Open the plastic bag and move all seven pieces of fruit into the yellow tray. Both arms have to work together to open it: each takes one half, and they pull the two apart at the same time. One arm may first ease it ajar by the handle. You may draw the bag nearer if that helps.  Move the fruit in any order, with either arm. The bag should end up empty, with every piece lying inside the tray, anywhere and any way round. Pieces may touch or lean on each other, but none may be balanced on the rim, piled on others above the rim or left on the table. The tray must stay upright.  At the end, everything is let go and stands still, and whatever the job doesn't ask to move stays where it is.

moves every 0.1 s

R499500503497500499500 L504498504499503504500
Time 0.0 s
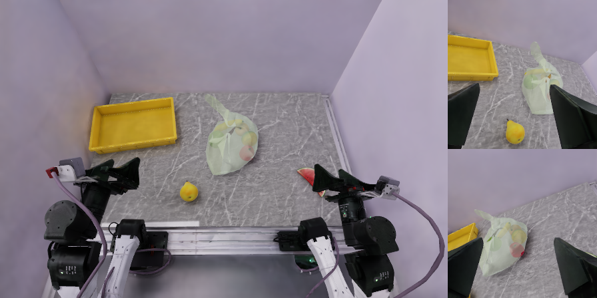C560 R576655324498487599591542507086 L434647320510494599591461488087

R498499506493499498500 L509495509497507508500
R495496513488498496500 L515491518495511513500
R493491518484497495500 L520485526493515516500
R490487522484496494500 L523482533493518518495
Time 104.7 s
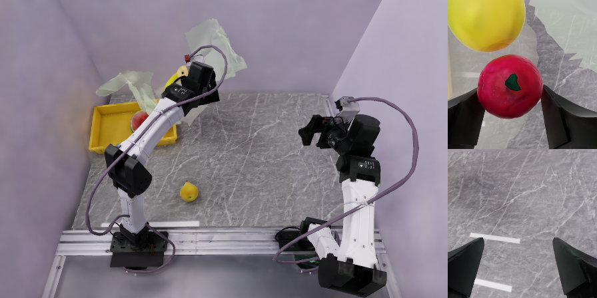C560 R573667365475537589596517520084 L481672405505557582597478509063

L457489508495489490500
L460496508495490490500
L459497509495489490500
L457495511497489490500
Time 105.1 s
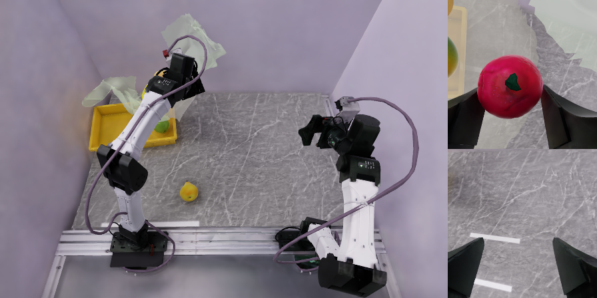C560 R573667365475537589596517520084 L467670409499559581593470523063

L457497510497488490500
L457503509496488490500
L457507507495488490500
L458511507493489491500
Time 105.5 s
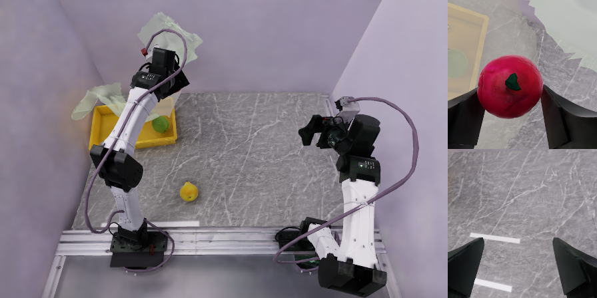C560 R573667365475537589596517520084 L453670414492561579586463536063

L458516506492489491500
L459519505491489492500
L473517500492493494500
L475520498491493494500
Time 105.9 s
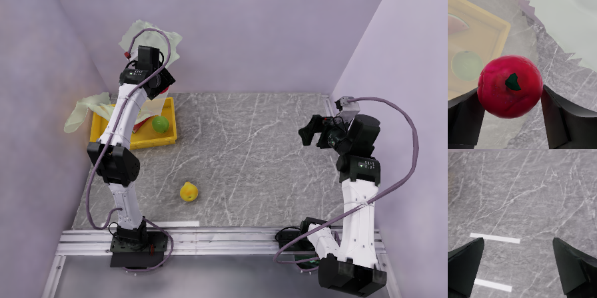C560 R573667365475537589596517520084 L440675417486566574578461549063

L476522498490493494500
L470527499489492493500
L474522498491493495500
L475529495489494495500
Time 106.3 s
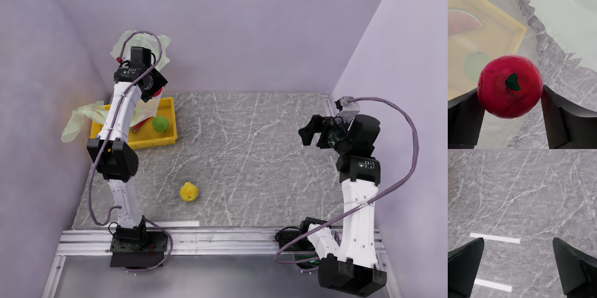C560 R573667365475537589596517520084 L431681418483572568571462558063

L479531493487494495500
L477537494485494494500
L474545492483493494500
L474549489482493494500
